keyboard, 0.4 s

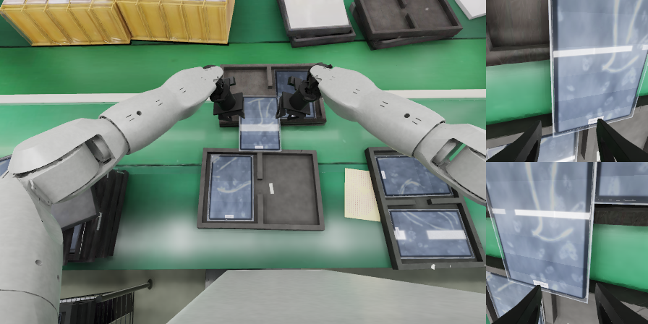R 151 752 477, -35 94 0, 94 35 -2, 46. L -18 751 474, 34 94 1, 94 -34 0, 47. Base. Head 0 68. Camera 885, 0 93 37, 100 0 0

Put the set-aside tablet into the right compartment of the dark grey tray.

R> a13 f9 w4 q1 x1 L> d21 r2 w14 i1 l1 x1
